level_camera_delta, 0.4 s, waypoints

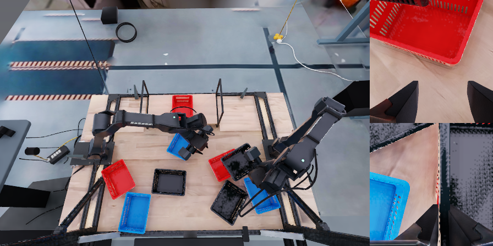R 282 769 140, -32 94 7, -48 -23 85, 5. L 82 786 244, 57 76 -32, -67 20 -72, 34. Camera 916, -1 90 44, 100 1 0

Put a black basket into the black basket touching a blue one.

R468507372500456500495 L546519424486545489501
